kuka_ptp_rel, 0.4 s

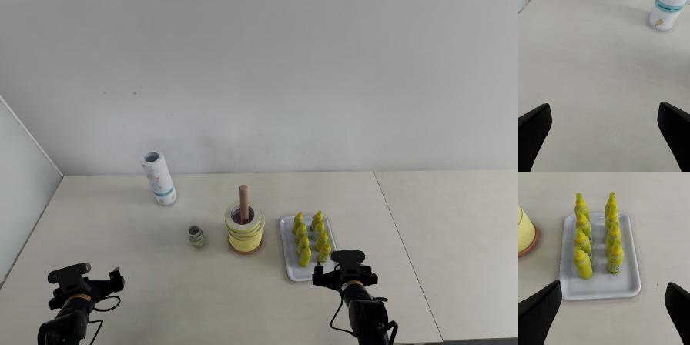R joints -3 37 -27 4 36 -4, 217 -303 204, 76 -5 -65, -4 -100 3, 99. L joints 17 37 -27 0 36 -1, 205 361 198, 71 24 -66, 30 -95 -2, 99. Camera -92 -54 963, 66 -4 -75, -4 -100 2

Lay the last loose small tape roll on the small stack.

R: GRIP(99.7)
L: PTP_REL {A1 0.71, A2 0.05, A3 -0.04, A4 -0.57, A5 -0.03, A6 1.10}
L: GRIP(99.8)
